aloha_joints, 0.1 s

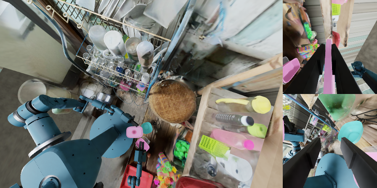R joints 72 -58 48 102 -14 0 -100, 288 -249 221, 64 67 -38, 19 -62 -76, 38. L joints -88 -85 152 -84 23 -26 -107, 369 -67 346, 30 -93 21, -18 16 97, 11. Camera 495 24 1256, 9 12 -99, 80 -60 0
[-1.541, -1.488, 2.658, -1.461, 0.401, -0.450, -1.859, 0.16, 1.259, -1.021, 0.834, 1.786, -0.248, -0.007, -1.747, 0.52]

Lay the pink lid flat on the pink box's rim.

[-1.541, -1.488, 2.658, -1.461, 0.401, -0.450, -1.859, 0.01, 1.328, -0.998, 0.764, 1.794, -0.270, 0.183, -1.545, 0.53]
